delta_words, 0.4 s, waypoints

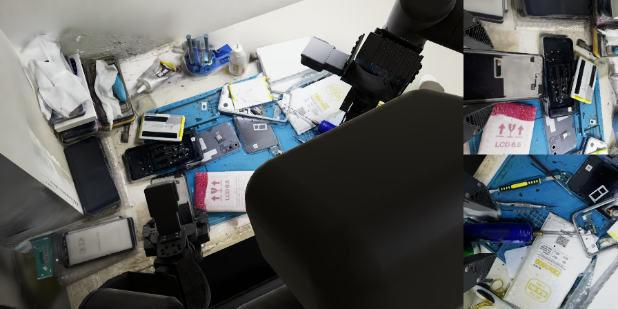R 235 792 371, 0 100 0, 54 0 84, 57. L -108 816 185, -14 82 55, 97 0 25, 72. Camera 862, 0 93 36, 100 0 0

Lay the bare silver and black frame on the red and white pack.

R right 0 close 1 L right 17 up 38 away 129 tipaway 20 cw 15 tipright 6 close 19
